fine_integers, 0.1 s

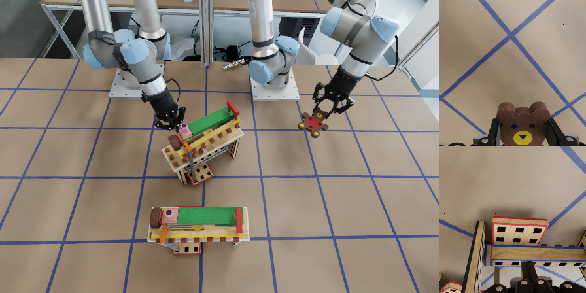R 431 -97 154, 33 33 -89, -64 77 4, 0. L 369 448 207, 20 -17 -97, 64 77 0, 50. Camera 869 24 809, -50 5 -87, 2 100 4
43073,-9726,15412,-9000,25337,2796,0,36949,44812,20682,9823,27224,-1312,4985

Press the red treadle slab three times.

43167,-8878,14122,-8269,25546,2348,0,36716,42511,20782,10322,27087,-1276,940
